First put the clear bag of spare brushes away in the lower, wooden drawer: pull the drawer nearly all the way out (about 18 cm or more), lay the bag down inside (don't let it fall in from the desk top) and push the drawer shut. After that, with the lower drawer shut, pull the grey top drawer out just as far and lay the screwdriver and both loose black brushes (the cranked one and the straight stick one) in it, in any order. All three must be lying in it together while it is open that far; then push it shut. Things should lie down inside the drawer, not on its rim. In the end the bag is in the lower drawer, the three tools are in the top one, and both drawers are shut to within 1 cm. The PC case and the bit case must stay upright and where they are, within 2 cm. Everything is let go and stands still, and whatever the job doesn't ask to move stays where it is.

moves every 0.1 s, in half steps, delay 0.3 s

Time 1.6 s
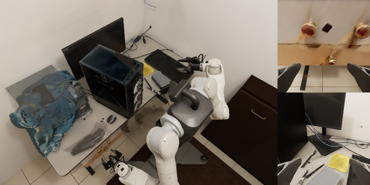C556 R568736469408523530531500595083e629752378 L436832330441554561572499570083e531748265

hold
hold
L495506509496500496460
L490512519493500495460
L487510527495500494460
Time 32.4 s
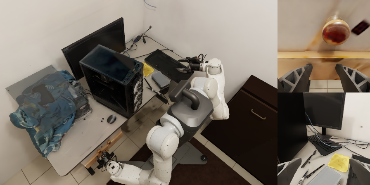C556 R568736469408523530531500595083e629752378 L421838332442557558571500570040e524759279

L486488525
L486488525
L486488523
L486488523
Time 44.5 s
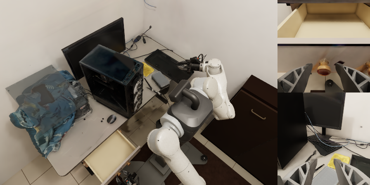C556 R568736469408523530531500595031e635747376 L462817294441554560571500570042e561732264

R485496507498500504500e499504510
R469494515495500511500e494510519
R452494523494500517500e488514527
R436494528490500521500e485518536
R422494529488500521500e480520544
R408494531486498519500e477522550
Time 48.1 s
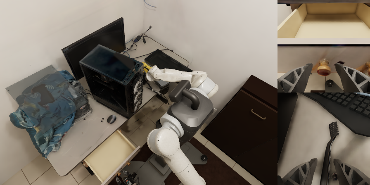C556 R492791466443579524550510586031e605741439 L462817294441554560571500570042e561732264

R490522505495512494500e475488516
R489518511
R487522509
R487524507
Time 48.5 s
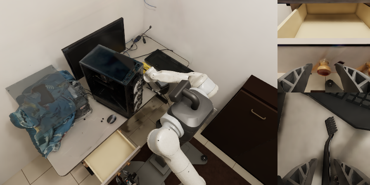C556 R490796466449582526558511580031e600743438 L462817294441554560571500570042e561732264

R490516503e491490511
R496506500500500500469e497488512
R502504500500500498469
R502504496498500500484
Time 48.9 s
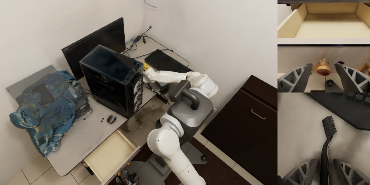C556 R488800468450582527560510580031e597743439 L462817294441554560571500570042e561732264

R500504496500498500489
R500504498500498500489
R502502498498500500489
R509480493498496500490
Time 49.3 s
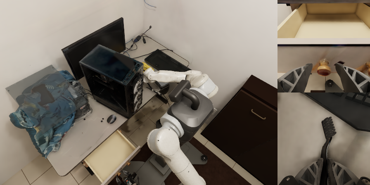C556 R487800469450582527560510580011e596742441 L462817294441554560571500570042e561732264

R517456488500492498490
R536440477502480500490
R553440463502468502490
R566446458502464502490e583412530
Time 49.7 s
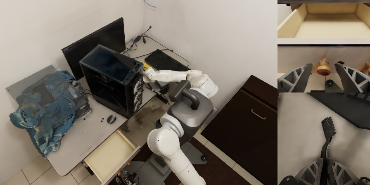C556 R489798467450583525558511581011e599740442 L462817294441554560571500570042e561732264

R564446454500464502490e579400527
R564446458502464500490
R564446456502462500490
R557456463502468500490
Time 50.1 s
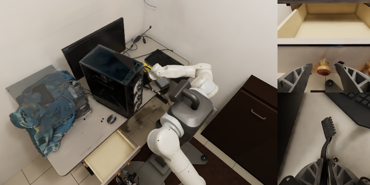C556 R502786458445583511535511593011e614725446 L462817294441554560571500570042e561732264

R546464472502476500490
R522480482500488500490
R504492496
R498496498
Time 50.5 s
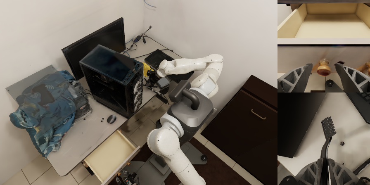C556 R514777450444583498513511599011e625709447 L462817294441554560571500570042e561732264

R498496500
R498496500
R498496498
hold
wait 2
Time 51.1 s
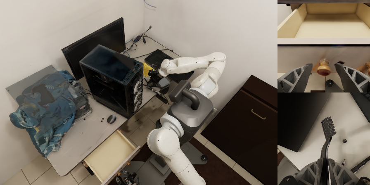C556 R515776450444583498512511599011e627706446 L462817294441554560571500570042e561732264

hold
R528526473500492496490e512484495
R595574405494476482490e529448487
R658602339483462471490e534422481
R639572352482468478490e525432484
R569530427489486489490e507466493
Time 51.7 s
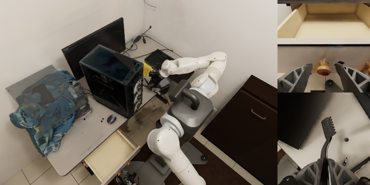C556 R519780445446584495507510599011e628703446 L462817294441554560571500570042e561732264

R518506480496496496490
hold
hold
hold
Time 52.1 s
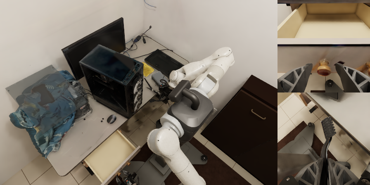C556 R540791424458589480492519598011e632692443 L462817294441554560571500570042e561732264

hold
R498504496e498508502
R489510485500496502490e496524504
R475518468499490506490e491546507
R461524453495488509490e485566507
R450528436495484511490e480586504
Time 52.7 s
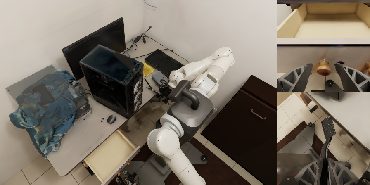C556 R539792423458588479491519598011e632694444 L462817294441554560571500570042e561732264

R440530421495482515490e476602496
R433526406492482517490e469610487
R426522396492482519490e462616475
R417514389494484521490e454618464
